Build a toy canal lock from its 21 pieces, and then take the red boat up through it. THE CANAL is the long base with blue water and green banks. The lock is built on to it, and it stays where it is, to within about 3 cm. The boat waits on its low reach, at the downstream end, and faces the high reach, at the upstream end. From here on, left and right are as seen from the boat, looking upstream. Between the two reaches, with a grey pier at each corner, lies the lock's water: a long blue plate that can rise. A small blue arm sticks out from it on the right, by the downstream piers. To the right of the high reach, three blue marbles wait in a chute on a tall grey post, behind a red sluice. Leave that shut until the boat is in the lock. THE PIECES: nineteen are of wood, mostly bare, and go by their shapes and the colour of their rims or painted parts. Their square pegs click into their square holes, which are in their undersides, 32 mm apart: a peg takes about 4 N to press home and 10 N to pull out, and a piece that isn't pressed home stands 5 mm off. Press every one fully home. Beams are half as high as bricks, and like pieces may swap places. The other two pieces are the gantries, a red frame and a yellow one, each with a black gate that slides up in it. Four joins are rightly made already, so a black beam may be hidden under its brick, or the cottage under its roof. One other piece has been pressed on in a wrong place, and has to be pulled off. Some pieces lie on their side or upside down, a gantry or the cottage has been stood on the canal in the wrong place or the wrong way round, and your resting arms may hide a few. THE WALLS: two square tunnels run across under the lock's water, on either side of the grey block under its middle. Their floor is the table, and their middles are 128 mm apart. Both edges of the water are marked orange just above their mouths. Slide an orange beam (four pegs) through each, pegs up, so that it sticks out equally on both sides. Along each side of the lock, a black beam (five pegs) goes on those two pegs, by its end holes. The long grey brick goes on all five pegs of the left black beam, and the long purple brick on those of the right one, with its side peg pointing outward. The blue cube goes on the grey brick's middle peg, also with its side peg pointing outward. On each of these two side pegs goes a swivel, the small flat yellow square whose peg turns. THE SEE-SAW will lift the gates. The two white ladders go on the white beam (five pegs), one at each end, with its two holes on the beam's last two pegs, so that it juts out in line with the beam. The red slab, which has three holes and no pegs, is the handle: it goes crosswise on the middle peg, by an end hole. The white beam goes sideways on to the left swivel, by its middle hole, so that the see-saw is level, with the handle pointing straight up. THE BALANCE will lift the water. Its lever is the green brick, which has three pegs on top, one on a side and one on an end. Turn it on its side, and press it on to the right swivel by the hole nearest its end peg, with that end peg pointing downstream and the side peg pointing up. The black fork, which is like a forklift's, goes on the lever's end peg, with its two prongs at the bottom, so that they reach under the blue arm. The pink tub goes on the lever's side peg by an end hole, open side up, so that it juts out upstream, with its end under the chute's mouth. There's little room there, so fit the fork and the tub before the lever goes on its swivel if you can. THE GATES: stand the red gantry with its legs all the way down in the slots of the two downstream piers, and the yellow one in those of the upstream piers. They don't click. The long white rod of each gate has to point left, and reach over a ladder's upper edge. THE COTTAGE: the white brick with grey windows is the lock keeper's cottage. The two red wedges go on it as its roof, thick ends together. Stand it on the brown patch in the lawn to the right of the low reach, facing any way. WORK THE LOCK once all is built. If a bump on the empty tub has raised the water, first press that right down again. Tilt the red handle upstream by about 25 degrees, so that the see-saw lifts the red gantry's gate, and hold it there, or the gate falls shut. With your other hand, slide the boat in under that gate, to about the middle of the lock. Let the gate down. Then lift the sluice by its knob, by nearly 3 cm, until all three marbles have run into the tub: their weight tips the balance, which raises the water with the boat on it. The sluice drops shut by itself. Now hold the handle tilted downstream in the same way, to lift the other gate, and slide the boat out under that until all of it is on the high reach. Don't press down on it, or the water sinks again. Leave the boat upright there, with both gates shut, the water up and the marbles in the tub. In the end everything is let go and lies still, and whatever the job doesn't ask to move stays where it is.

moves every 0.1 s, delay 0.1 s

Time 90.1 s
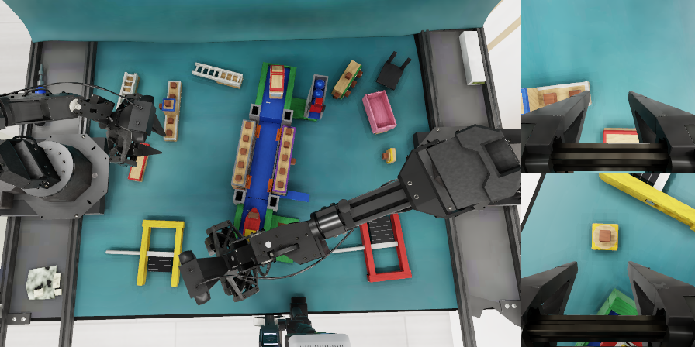C577 R481688239453586480462500592049 L448683309549587494485502401038

R500503502
hold
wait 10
R496507499500501499500
R492516498
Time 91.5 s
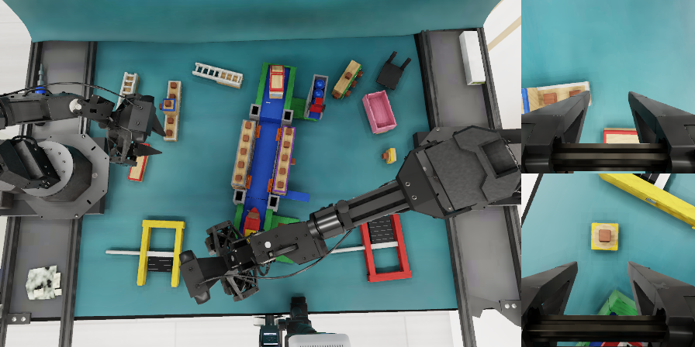C577 R480690239454587481462501593049 L448683309549587494485502401038

R488519496
R486519495
R487515496
R489509496
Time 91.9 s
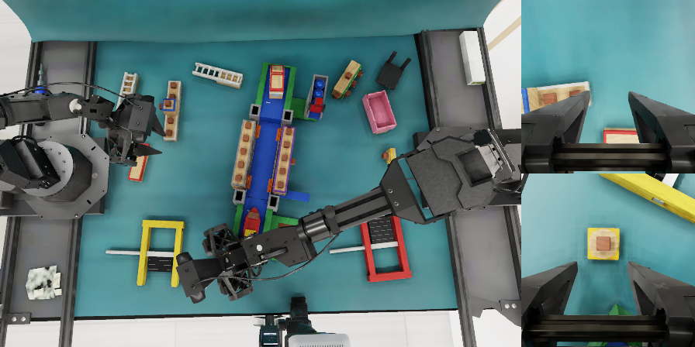C577 R477697238455587481462501593049 L448683309549587494485502401038

R492503497
R494498498
R496497499
R498498499
